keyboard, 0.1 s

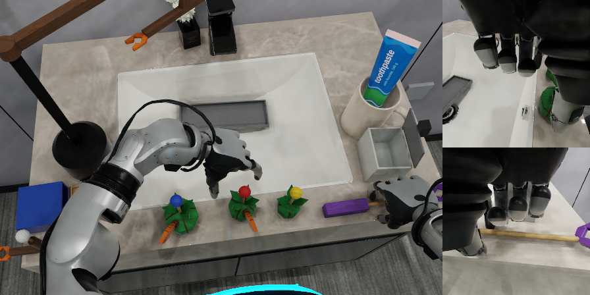R 280 658 201, -9 100 -1, 14 1 -99, 27, tips -10 -77 149, -11 -119 146, 6 -80 107, 19 -83 99, 33 -86 91. L 22 612 232, 6 97 -25, 91 5 41, 66, tips -13 50 147, -14 136 144, 7 78 106, 19 80 98, 33 85 91. Camera 669, 0 90 44, 100 0 0

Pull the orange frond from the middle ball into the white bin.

R> z5 L> d2 s2 k1 e1 l1 z3
